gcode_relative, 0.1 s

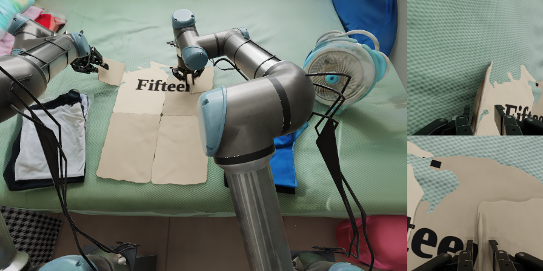R 737 86 24, 1 0 -100, 25 -97 1, 25. L 760 457 72, 15 -55 -82, 22 -79 57, 36. Camera 79 0 814, 45 2 -89, 2 -100 -1

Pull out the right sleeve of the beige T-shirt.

T1 G91 G1 X0.0 Y-0.1 Z-1.0 A0.0 B0.0 C0.0 S25.5
T2 G91 G1 X0.0 Y0.0 Z0.0 A0.0 B0.0 C0.0 S35.9
